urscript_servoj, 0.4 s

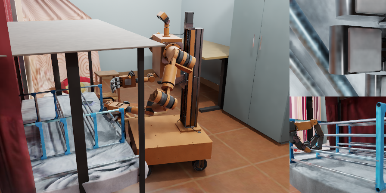R joints 54 -69 -85 -94 19 -27 90, 321 -323 216, -5 99 12, -59 -12 80, 114, tips -130 -31 146, -226 -161 109, -204 -194 105, -175 -219 94. L joints -115 -50 -5 99 87 -56 60, 475 235 88, 0 -3 -100, 92 39 -1, 0, tips -139 68 119, -121 92 110, -67 84 91, -45 108 82. Torso joints 358. Base. Camera 583 2129 964, -17 -92 -34, -98 18 0
servoj([0.9503, -1.2017, -1.4853, -1.6379, 0.3308, -0.4790, 1.5675]) # right
rq_move(0) # right
set_thumb([-0.130, -0.031, 0.146]) # right
set_index([-0.226, -0.161, 0.109]) # right
set_middle([-0.204, -0.194, 0.105]) # right
set_ring([-0.175, -0.219, 0.094]) # right
servoj([-2.0079, -0.8654, -0.0842, 1.7319, 1.5111, -0.9835, 1.0422]) # left
rq_move(255) # left
set_thumb([-0.139, 0.068, 0.119]) # left
set_index([-0.121, 0.092, 0.110]) # left
set_middle([-0.067, 0.084, 0.091]) # left
set_ring([-0.045, 0.108, 0.082]) # left
set_torso([0.358])
set_base([0.000, 0.000, 0.0000])

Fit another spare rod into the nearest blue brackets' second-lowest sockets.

rq_move(1) # right
set_thumb([-0.131, -0.031, 0.146]) # right
set_index([-0.225, -0.161, 0.110]) # right
set_middle([-0.203, -0.194, 0.105]) # right
set_ring([-0.174, -0.219, 0.094]) # right
servoj([-2.0079, -0.8611, -0.0831, 1.7319, 1.5121, -0.9835, 1.0372]) # left
set_thumb([-0.140, 0.069, 0.118]) # left
set_index([-0.122, 0.092, 0.110]) # left
set_base([0.000, 0.000, 0.0003])
